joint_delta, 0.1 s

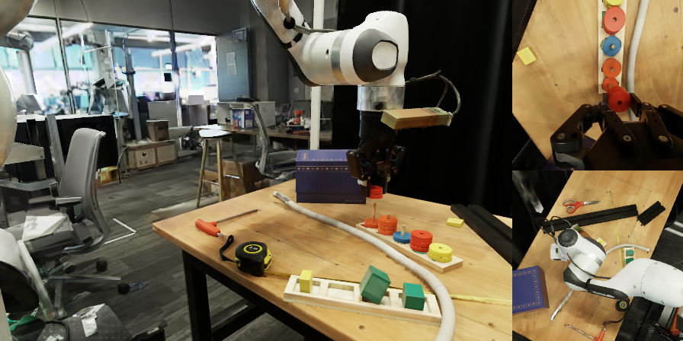R joints 21 36 -18 -92 14 126 -78, 687 80 96, -1 2 -100, -97 26 1, 36. Camera 67 -297 316, 61 76 -24, 77 -63 -4

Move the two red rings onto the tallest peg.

R500512498524489492512465
